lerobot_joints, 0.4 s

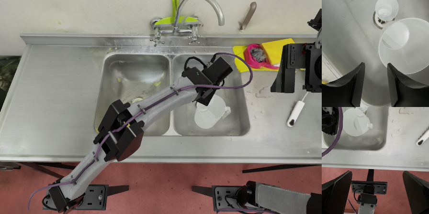R joints -10 85 109 -87 -6 -11, 272 -327 478, 47 3 -88, 4 -100 -1, 87. L joints -52 146 133 -48 -10 -19, 371 -156 210, 43 -26 -86, -51 -86 0, 38. Camera 51 -2 864, 39 0 -92, 1 -100 0
{"right_j1.pos": -10.4, "right_j2.pos": 84.9, "right_j3.pos": 109.5, "right_j4.pos": -87.5, "right_j5.pos": -6.4, "right_j6.pos": -10.8, "right_grip.pos": 100, "left_j1.pos": -51.9, "left_j2.pos": 146.4, "left_j3.pos": 133.4, "left_j4.pos": -48.3, "left_j5.pos": -10.3, "left_j6.pos": -18.7, "left_grip.pos": 44}

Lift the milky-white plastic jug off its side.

{"right_j1.pos": -10.4, "right_j2.pos": 84.9, "right_j3.pos": 109.5, "right_j4.pos": -87.5, "right_j5.pos": -6.4, "right_j6.pos": -10.8, "right_grip.pos": 100, "left_j1.pos": -52.2, "left_j2.pos": 147.7, "left_j3.pos": 134.8, "left_j4.pos": -47.7, "left_j5.pos": -11.5, "left_j6.pos": -19.6, "left_grip.pos": 44}
